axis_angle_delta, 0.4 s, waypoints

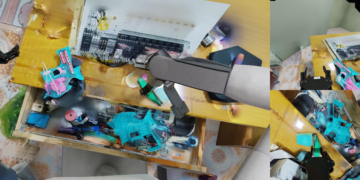R 349 -158 131, -1 0 -100, -56 83 1, 30. L 469 317 239, 79 -24 -57, -30 -95 -1, 70. Camera 153 0 966, 23 -12 -97, -3 -99 12

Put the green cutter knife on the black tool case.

right position: 0.1 -0.1 0.1; rotation: -0.10 -0.94 0.33 0.2; gripper: 2.4
